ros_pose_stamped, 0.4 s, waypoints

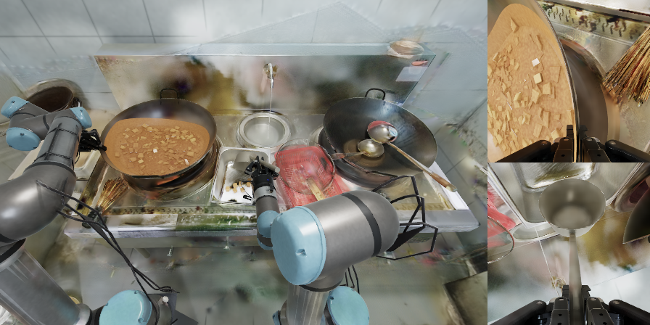R 499 -89 278, 99 4 -16, 2 95 32, 16. L 602 591 245, 21 -44 -88, -35 80 -48, 8. Camera -75 -14 965, 63 -1 -77, -2 -100 0
right_pose: {position: {x: 0.4989, y: -0.0888, z: 0.2778}, orientation: {x: 0.111, y: 0.754, z: 0.118, w: 0.637}}
right_gripper: {position: 0.0163}
left_pose: {position: {x: 0.6016, y: 0.5913, z: 0.2452}, orientation: {x: -0.198, y: 0.948, z: -0.242, w: 0.059}}
left_gripper: {position: 0.0080}

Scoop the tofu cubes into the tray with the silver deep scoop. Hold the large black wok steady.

right_pose: {position: {x: 0.5324, y: -0.0976, z: 0.4077}, orientation: {x: 0.182, y: 0.830, z: 0.180, w: 0.495}}
right_gripper: {position: 0.0000}
left_pose: {position: {x: 0.6016, y: 0.5913, z: 0.2452}, orientation: {x: -0.198, y: 0.948, z: -0.243, w: 0.059}}
left_gripper: {position: 0.0005}
